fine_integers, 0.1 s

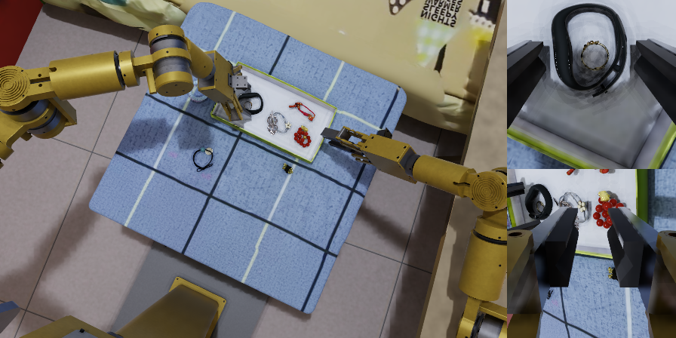R 566 -151 117, 14 63 -76, -12 -75 -65, 21. L 587 76 26, 15 -32 -94, -90 -44 0, 62. Camera 299 -74 1057, 13 6 -99, 42 -91 0
56642,-15080,11726,-24311,2077,-1231,2102,58667,7607,2614,24693,-15444,4475,6200

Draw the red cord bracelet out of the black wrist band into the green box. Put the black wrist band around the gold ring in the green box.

56643,-15082,11731,-24313,2072,-1233,2226,58392,8010,5928,24692,-15371,4536,6406
